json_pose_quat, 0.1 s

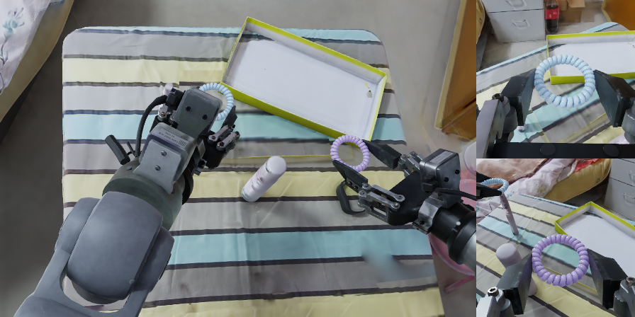R 378 -104 210, 73 47 -49, 54 -84 -1, 53. L 460 81 200, 76 -43 -49, -49 -87 0, 53. Camera 140 201 850, 34 -21 -92, -8 -98 19
{"right": {"position": [0.378, -0.104, 0.210], "rotation": [0.145, -0.830, -0.242, -0.482], "gripper": 0.053}, "left": {"position": [0.460, 0.081, 0.200], "rotation": [0.129, 0.836, -0.220, 0.486], "gripper": 0.053}}

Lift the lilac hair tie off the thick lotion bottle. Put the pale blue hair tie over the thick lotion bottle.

{"right": {"position": [0.374, -0.159, 0.208], "rotation": [0.127, -0.839, -0.219, -0.482], "gripper": 0.042}, "left": {"position": [0.432, 0.049, 0.194], "rotation": [0.145, 0.831, -0.244, 0.478], "gripper": 0.042}}
